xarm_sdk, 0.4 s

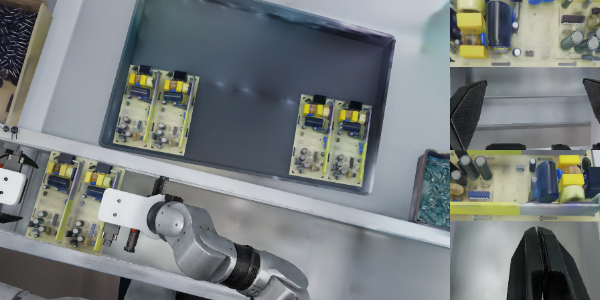R 164 175 66, 5 71 -71, 100 -2 6, 0. L 148 340 65, -1 -43 -90, -100 0 1, 82. Camera 152 -1 851, 18 4 -98, 23 -97 0
right.set_servo_cartesian([163.6, 175.0, 66.0, 175.3, -44.8, 92.3])
right.set_gripper_position(0)
left.set_servo_cartesian([148.3, 339.5, 65.5, 179.4, -25.6, -89.9])
left.set_gripper_position(850)

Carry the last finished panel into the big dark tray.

right.set_servo_cartesian([163.3, 175.8, 44.0, 175.8, -41.0, 91.7])
left.set_servo_cartesian([141.9, 337.6, 42.8, 179.5, -27.7, -90.1])
left.set_gripper_position(848)
